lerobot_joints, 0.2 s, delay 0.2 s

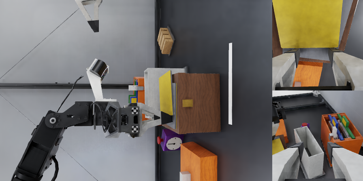R joints -39 -26 62 -40 -30 30, 169 -145 241, 32 93 -18, 95 -32 4, 32. L joints 10 13 12 0 65 2, 74 71 104, 0 2 -100, -99 -14 -1, 39. Camera -297 11 227, 98 1 -17, -17 0 -98
{"right_j1.pos": -39.2, "right_j2.pos": -26.0, "right_j3.pos": 61.5, "right_j4.pos": -39.8, "right_j5.pos": -30.4, "right_j6.pos": 29.5, "right_grip.pos": 52, "left_j1.pos": 10.1, "left_j2.pos": 13.3, "left_j3.pos": 12.0, "left_j4.pos": 0.4, "left_j5.pos": 65.4, "left_j6.pos": 2.2, "left_grip.pos": 64}

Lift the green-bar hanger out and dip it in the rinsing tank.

{"right_j1.pos": -39.2, "right_j2.pos": -26.0, "right_j3.pos": 61.5, "right_j4.pos": -39.8, "right_j5.pos": -30.4, "right_j6.pos": 29.5, "right_grip.pos": 53, "left_j1.pos": 10.1, "left_j2.pos": 14.8, "left_j3.pos": 9.2, "left_j4.pos": 0.4, "left_j5.pos": 66.3, "left_j6.pos": 1.8, "left_grip.pos": 63}
